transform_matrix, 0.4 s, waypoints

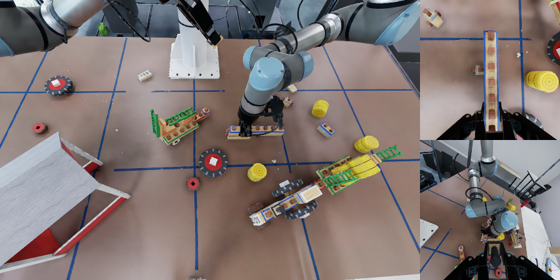R 409 47 430, 16 66 -73, 88 24 40, 31. L 477 181 82, 0 0 -100, 100 -3 0, 32. Camera 803 5 700, -42 7 -90, 6 100 5
right matrix: -0.440 0.884 0.156 0.409 0.712 0.237 0.661 0.047 0.548 0.402 -0.734 0.430; gripper: 0.031
left matrix: 0.026 1.000 0.001 0.477 1.000 -0.026 0.001 0.181 0.001 0.001 -1.000 0.082; gripper: 0.032

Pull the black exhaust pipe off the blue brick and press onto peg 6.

right matrix: -0.439 0.885 0.157 0.409 0.711 0.235 0.662 0.047 0.549 0.402 -0.733 0.430; gripper: 0.024
left matrix: 0.044 0.999 0.001 0.448 0.999 -0.044 0.000 0.179 0.000 0.001 -1.000 0.074; gripper: 0.022
